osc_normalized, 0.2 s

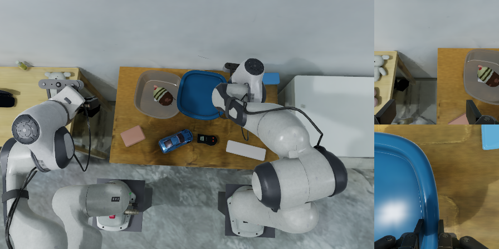R 464 -189 135, 0 11 -99, -3 -99 -11, 21. L 352 362 406, 50 -2 -87, 0 -100 2, 88. Camera 69 -19 1358, 21 0 -98, 4 -100 0

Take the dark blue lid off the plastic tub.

[-0.005, -0.122, -0.033, 0.001, -0.002, -0.006, 1.00, 0.000, 0.000, 0.000, 0.000, 0.000, 0.000, -1.00]
